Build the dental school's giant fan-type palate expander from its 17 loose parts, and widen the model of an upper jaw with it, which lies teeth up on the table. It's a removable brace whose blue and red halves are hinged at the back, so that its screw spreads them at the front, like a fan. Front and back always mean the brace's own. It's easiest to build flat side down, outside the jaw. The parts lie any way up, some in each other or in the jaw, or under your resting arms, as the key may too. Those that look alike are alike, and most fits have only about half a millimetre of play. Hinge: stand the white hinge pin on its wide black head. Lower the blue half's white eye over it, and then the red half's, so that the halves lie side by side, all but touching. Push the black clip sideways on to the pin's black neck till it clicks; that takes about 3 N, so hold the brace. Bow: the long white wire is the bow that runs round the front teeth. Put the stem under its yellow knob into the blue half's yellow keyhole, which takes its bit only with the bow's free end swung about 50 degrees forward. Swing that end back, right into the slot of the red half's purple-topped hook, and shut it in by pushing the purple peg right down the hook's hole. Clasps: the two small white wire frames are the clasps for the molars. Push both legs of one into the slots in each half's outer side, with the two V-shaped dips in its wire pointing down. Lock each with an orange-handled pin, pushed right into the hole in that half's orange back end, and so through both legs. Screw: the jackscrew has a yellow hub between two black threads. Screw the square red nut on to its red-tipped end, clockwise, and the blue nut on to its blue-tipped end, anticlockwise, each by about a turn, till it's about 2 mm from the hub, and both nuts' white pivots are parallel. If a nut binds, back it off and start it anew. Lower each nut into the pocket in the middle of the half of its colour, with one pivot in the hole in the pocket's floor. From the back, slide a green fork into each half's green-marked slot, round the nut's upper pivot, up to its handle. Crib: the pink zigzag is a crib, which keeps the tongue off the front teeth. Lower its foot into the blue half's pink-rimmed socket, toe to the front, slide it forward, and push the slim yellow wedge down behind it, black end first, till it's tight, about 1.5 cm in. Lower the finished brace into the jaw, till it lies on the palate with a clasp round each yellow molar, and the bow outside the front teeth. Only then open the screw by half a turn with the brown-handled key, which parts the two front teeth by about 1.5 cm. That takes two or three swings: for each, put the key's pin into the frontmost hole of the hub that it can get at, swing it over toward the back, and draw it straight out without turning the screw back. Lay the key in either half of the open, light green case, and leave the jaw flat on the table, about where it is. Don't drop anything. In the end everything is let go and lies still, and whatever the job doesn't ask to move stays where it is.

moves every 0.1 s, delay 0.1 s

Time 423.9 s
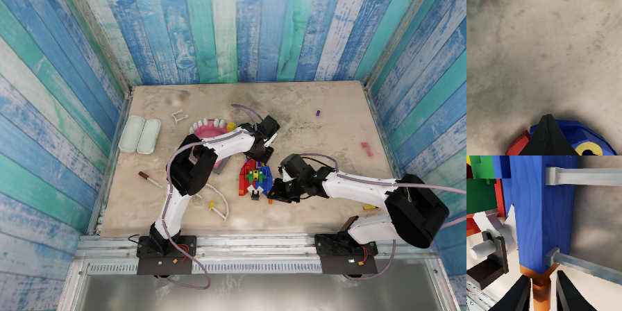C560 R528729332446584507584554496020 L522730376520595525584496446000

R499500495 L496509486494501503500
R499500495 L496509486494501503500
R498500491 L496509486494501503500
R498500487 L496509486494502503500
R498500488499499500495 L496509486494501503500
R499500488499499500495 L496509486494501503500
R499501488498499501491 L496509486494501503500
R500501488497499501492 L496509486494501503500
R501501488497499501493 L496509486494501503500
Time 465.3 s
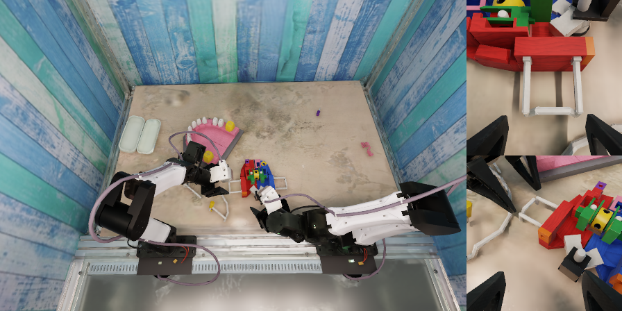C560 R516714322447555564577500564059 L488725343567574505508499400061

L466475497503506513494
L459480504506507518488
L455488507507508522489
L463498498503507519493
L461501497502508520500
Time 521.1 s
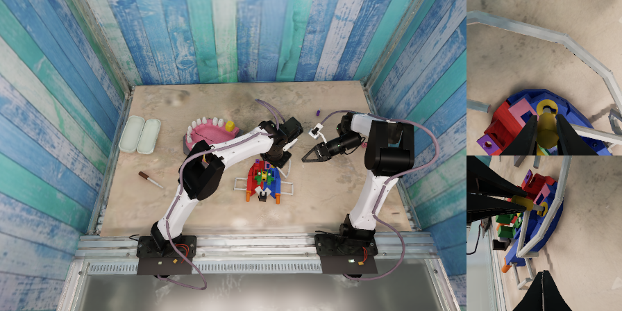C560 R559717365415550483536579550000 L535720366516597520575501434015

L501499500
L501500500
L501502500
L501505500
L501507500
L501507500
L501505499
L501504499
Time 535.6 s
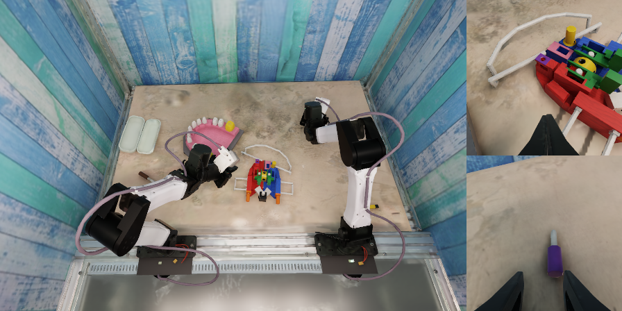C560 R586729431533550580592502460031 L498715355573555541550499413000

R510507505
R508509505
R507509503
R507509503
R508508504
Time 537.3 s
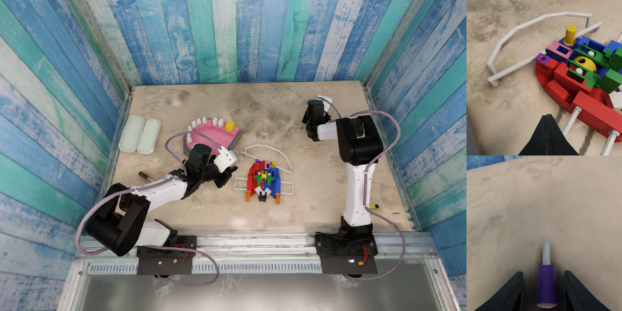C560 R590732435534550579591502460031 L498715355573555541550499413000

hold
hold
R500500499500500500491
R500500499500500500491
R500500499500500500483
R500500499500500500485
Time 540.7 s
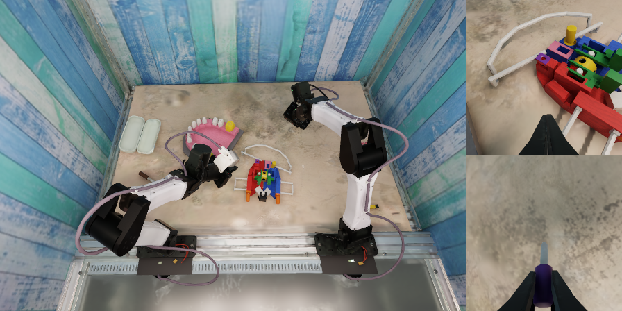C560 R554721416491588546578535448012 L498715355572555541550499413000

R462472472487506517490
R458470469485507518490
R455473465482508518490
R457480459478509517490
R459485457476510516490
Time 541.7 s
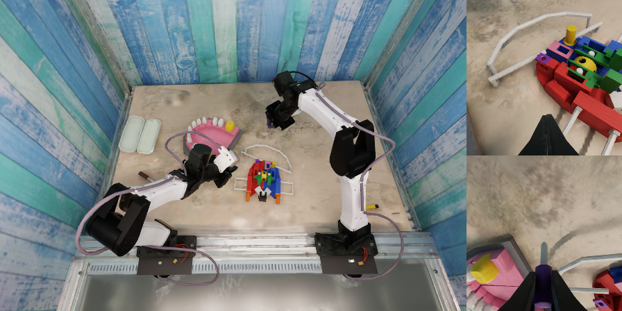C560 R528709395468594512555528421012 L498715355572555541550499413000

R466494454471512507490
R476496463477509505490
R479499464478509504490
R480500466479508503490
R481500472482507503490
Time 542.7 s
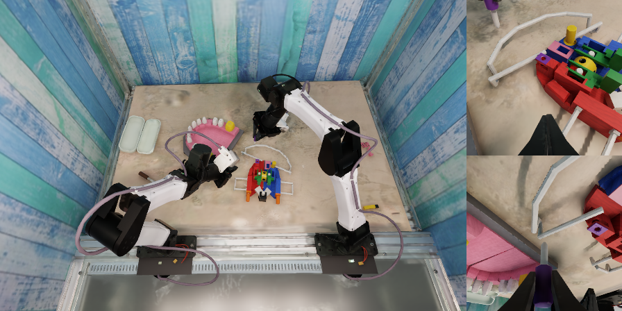C560 R516708382461591489541507409012 L498715355572555541550499413000

R494515486492501500490
R494517487493501500490
R493517488493500500490
R492513490495500501490
R492509491495500501490
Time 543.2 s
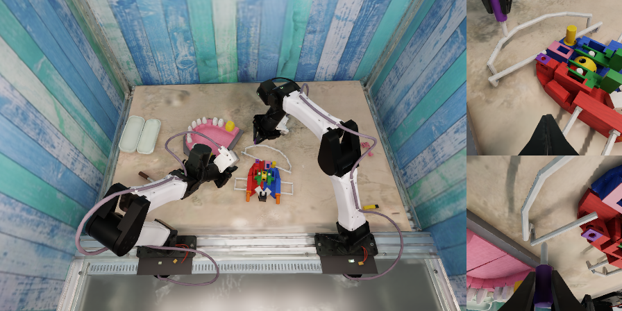C560 R516712381462592487540503409012 L498715355572555541550499413000

R492507490495500501490
R492506490495500501490
R492506490495500501490
R492506491495500501490
R494505492496500501490
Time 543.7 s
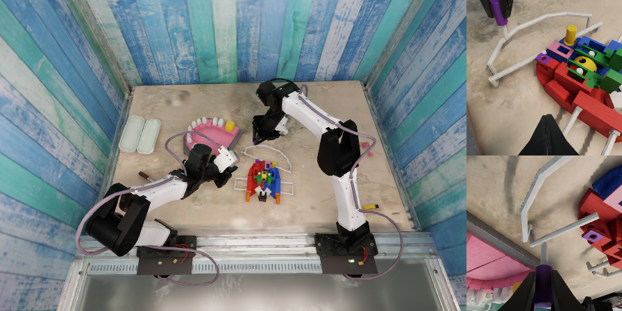C560 R515713380462591485541502409012 L498715355572555541550499413000

R497504494497501501490
R499502496
hold
R499496501
R500496501
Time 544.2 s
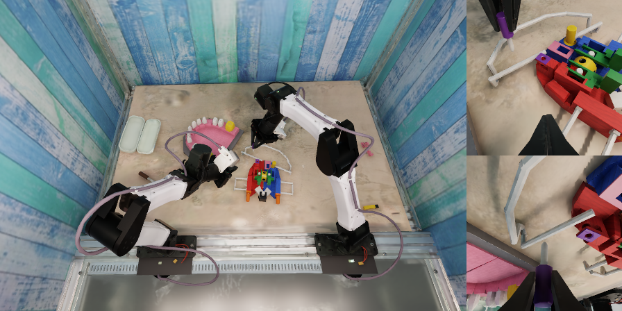C560 R514715378461591482540499408012 L498715355572555541550499413000

R500496501
R500496501
R501496500
R501496500
R500496500
R501496500
R500504502502500500490
R499511505504500499490
R499516504504500498490
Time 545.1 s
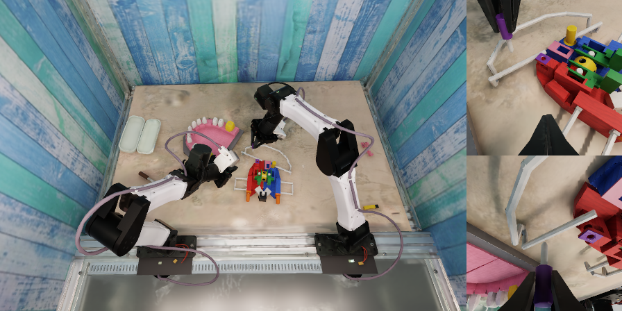C560 R514717378461591482540499408012 L498715355572555541550499413000

R499516503505500497490
R500511499504500498490
R500505496503500498490
R500498496504501499490
R500492497505501499490
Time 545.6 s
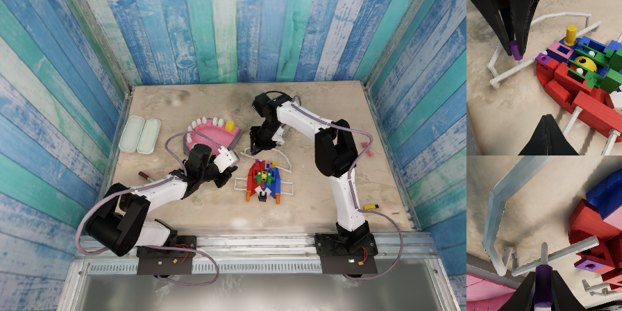C560 R514724375463591481541497409012 L498715355572555541550499413000

R500489497505501499490
R500489498505501499490
R501492497504501499490
R502493495504501499490
R501493494504500499490
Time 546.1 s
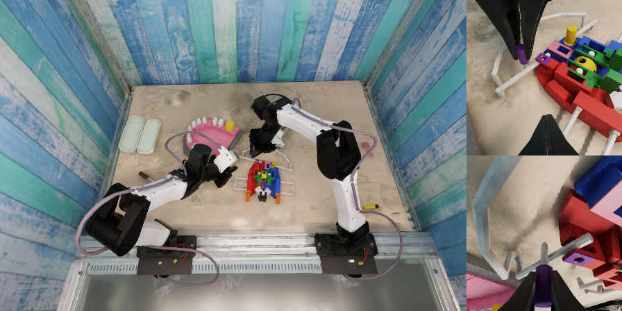C560 R513723372463591481540498408012 L498715355572555541550499413000

R500492495504500499490
R500492498505500499490
R501493498504501499490
R502493497504501499490
R502493496504501499490
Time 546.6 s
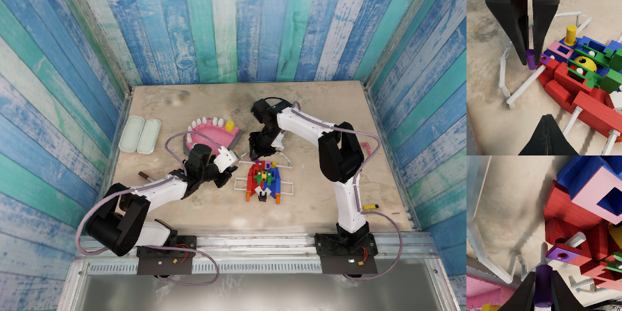C560 R513723369463591481541498409012 L498715355572555541550499413000

R502492498504500499490
R501492501504500499490
R501493502503500499490
R502493502503500499490
R502493502503500499490
R502493502503500499490
R502494502503500499490
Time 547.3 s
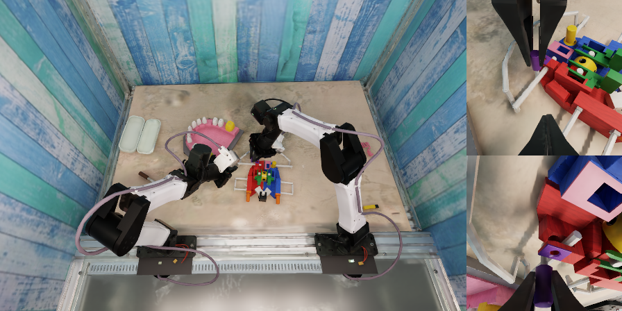C560 R513722368463591483541499409012 L498715355572555541550499413000

R501495502
R501498501
hold
hold
hold
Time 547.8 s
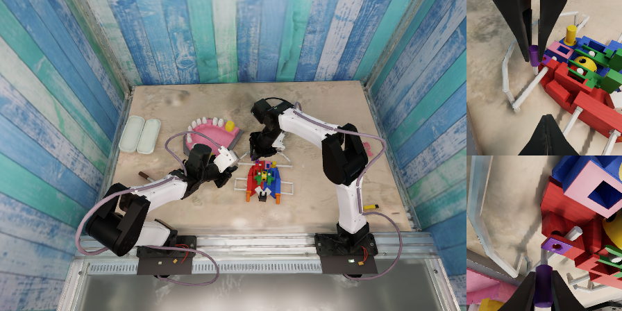C560 R513721368464592485541501409012 L498715355572555541550499413000

R501494499499500499490
R503488498498500499490
R505482499
R506476501
R509480500500500500490
R512485499
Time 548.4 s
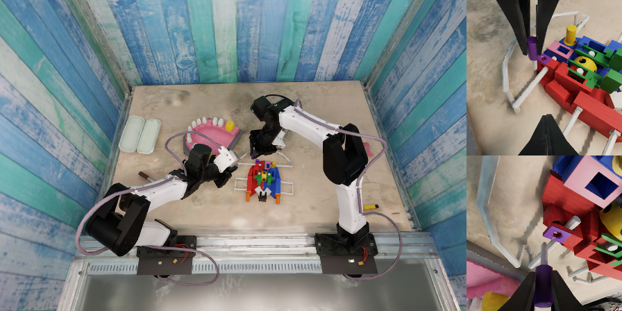C560 R513717369464592485541501409012 L498715355572555541550499413000

R514490497500499501490
R515498497
R515506496497500499490
R512510497497500499490
R508508498
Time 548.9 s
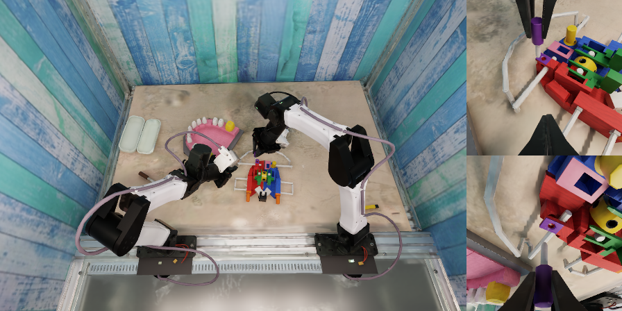C560 R516715367464592485540501408012 L498715355572555541550499413000

R506505500
R505502502
R505502502
R504502502
R504501503
R503500503
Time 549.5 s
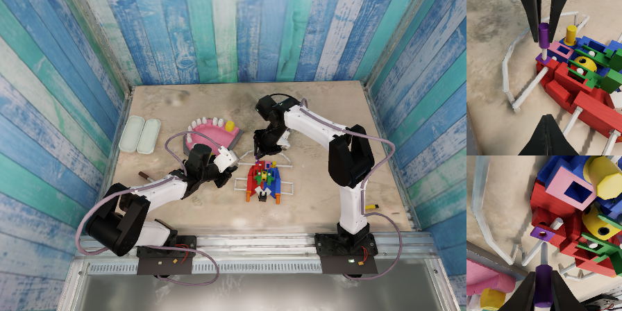C560 R517716367464592485540500408012 L498715355572555541550499413000

hold
hold
hold
R498500499
hold
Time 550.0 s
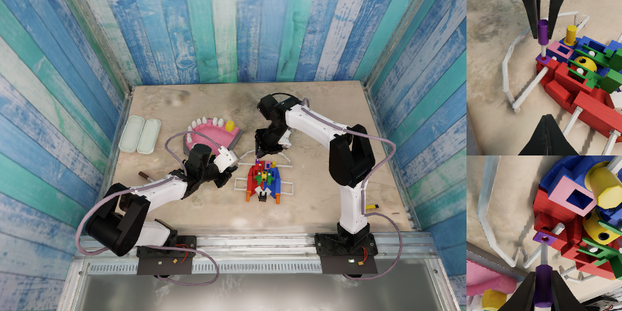C560 R518716368464592485540501409012 L498715355572555541550499413000

hold
hold
hold
R498502500
R498504500501499499490
R498505500
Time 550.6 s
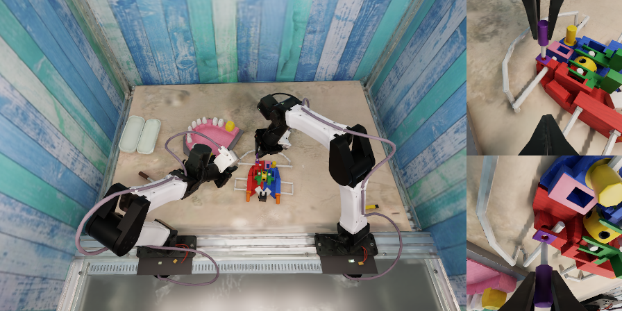C560 R518716368463592485540501409012 L498715355572555541550499413000

R498506500
R500508500
R500509501
R501510500
R501510500
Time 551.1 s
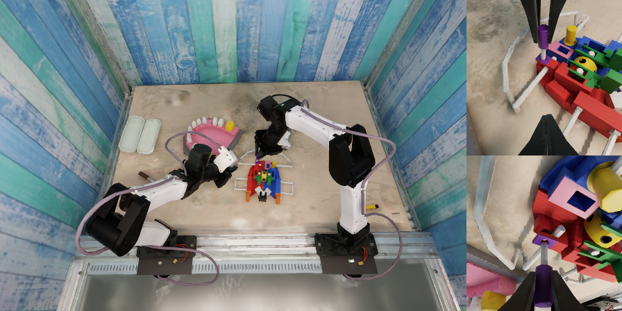C560 R518717368463592485540501409012 L498715356572555541550499413000

R501509500
R500506500
R500504500
R500504500
R500504500
R500504500
R501504500
R501504500
R501503501
R501503500
R501503500
R501503500
R500502500
R500502500
R500502500
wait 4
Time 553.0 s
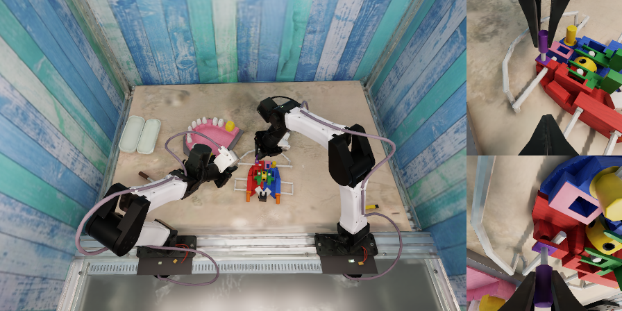C560 R518719368464592485541502409012 L498715356572555541550499413000

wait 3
R499504500
R498505500
R498507501500499500490
R498509501
R498512501
R498514500
R498514500
R499517499
R499519498
R499519498498499499490
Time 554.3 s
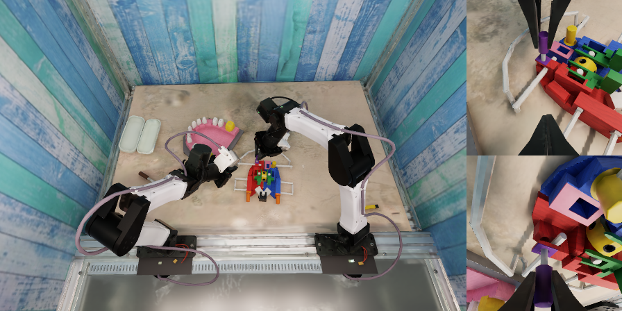C560 R518719368464592486541502409012 L498715356572555541550499413000

R499519498
R499519498
R499518498
R499518498
R499518498
R499518498
R499518498
R499517499
R499517498
R499517498
R499517498
R499517498
R499516498
R499516498
R499516498
R499516498
R499516498
R500516498
R500515498
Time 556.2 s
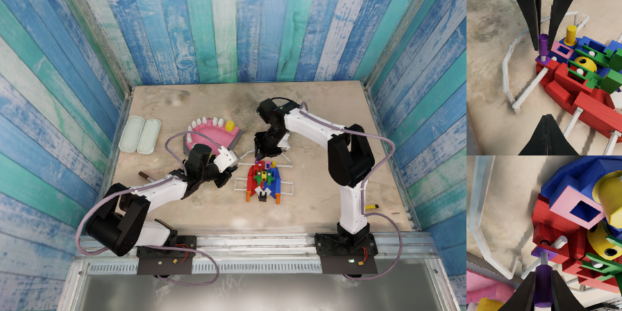C560 R518720368464592486542502409012 L498715356572555541550499413000

R500515498
R499515498
R499515498
R499515498
R500515498
R500515498
R500514498
R499514498
R500514498
R500514498
R500514498
R500513498
R500513498
R500513498
R500512498
R500511498
R500511498
R500511498
R500511498
R500511498
R500511498
R504513497498500497490
R508515496497500495490
R510516495497500494490
R511518494496500493490
R512520494496500493490
R511521494496500493490
R511521495496500493490
R511523494496501493490
R511524494496501493490
R512525494496501493490
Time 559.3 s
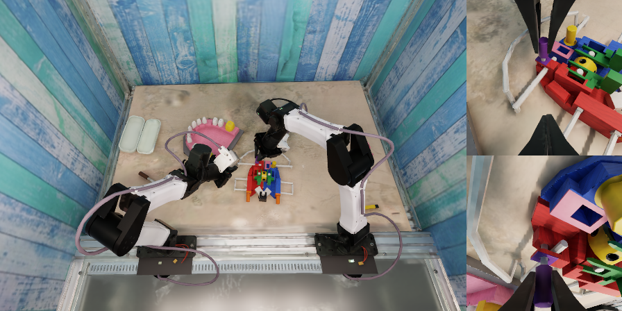C560 R518721368464592485542502409012 L498715356572555541550499413000

R512526494496501493490
R512527494496501493490
R512527494496501493490
R512527494496501492490
R512527494496501493490
R512527494496501493490
R512527494496501492490
R511526495496501493490
R512527494496501492490
R512527494496501492490
R512527494496501492490
R512527494496501492490
R512527494496501492490
R512527494496501492490
R512527494496501492490
R512527494496501492490
R500500500500500500490
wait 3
R500501500
R499500501
R499501501
R498501502
R498502502
R497503501
R498503502
R499504503
R499505503
R498506502
R499506501
R499507501
R499507501
R499507501
R499507501
R499507501
R499507501
R499507501
R499507501
R499507501
R499507501
R499507501
R499507501
R499507501
R499507501
R500504501
R500501500
R500501500500500500514
R500501500500500500508
R500501500500500500506
R501497499
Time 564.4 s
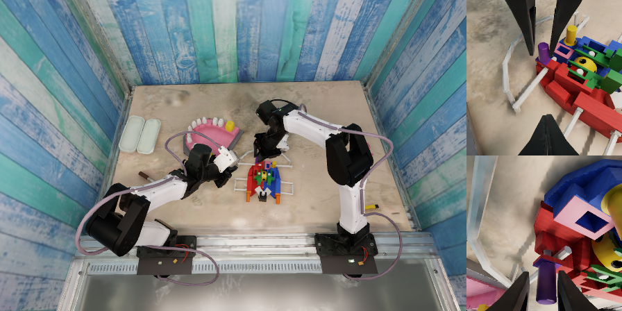C560 R518724368465592486542502409020 L498715356572555541550499413000

R500493500
R500492500
R500492500
R500493500
R500493500
R500493500
R500493500
R500493500
R500493500
R500493500
R500494500
R500494500
R500496499
R500498499
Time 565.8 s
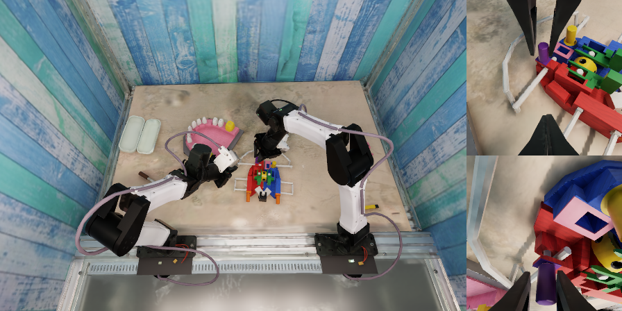C560 R518722368464592487542503409020 L498715356572555541550499413000

hold
hold
hold
hold
R503493500499500500512
R507487499498500499512
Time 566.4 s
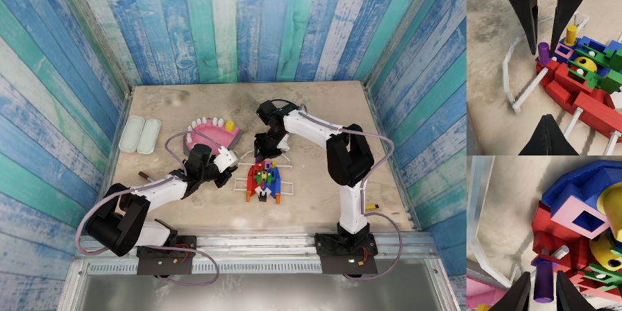C560 R518722368464592486542502409025 L498715356572555541550499413000

R510482498498499499506
R512479497498498498500
R518471500501495498513
R523465504503491498513
R527472507505489498507
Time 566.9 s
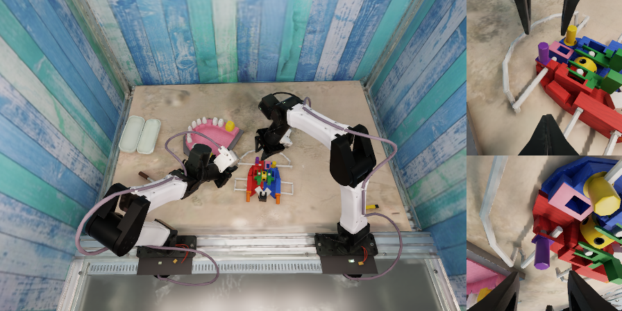C560 R521712369465593485546504411044 L498715356572555541550499413000

R528483508506487497500
R529494507506487496500
R528499508507486495500
R534499513510483495500
R540497517513481494500
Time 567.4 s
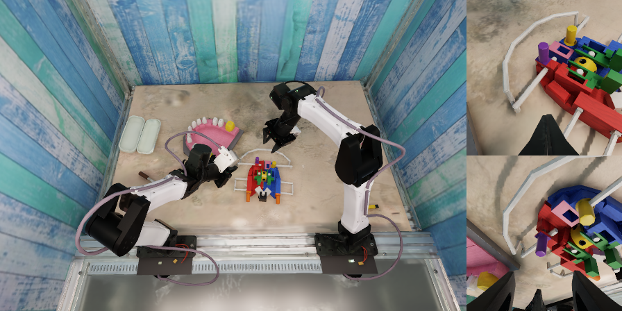C560 R529706372466593487559510420044 L498715356572555541550499413000

R546495519514478494500
R549496519514477493500
R549497517513475492500
R549499516512474491500
R549499515511473491500
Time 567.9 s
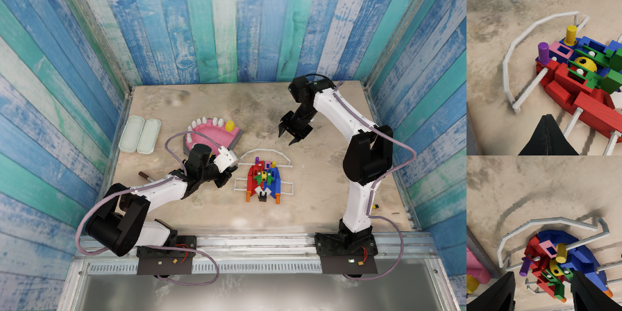C560 R546704380472596494577519439044 L498715356572555541550499413000

R550500514510473491500
R551501513509473491500
R552502513509473490500
R551503512508472490500
R551504511507472490500
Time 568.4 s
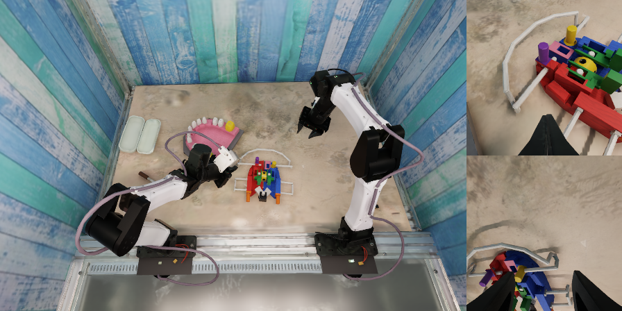C560 R564703385479598498592519467044 L498715356572555541550499413000

R552506510506472490500
R552509510504472489500
R538510507502479491500
R537512507501479491500
R540516506499477491500
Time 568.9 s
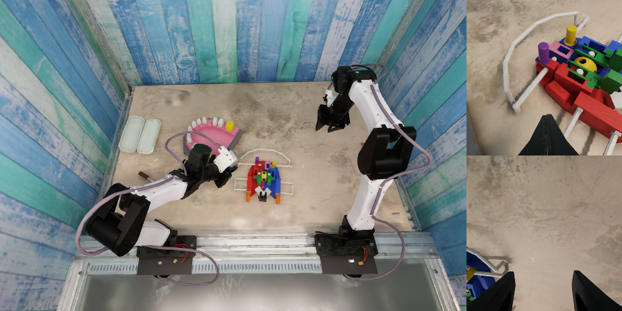C560 R579702388486599502599514495044 L498715356572555541550499413000

R534517505498482492500
R540520506498482491500
R542525505496479491500
R534524505496483492500
R539526505495482492500
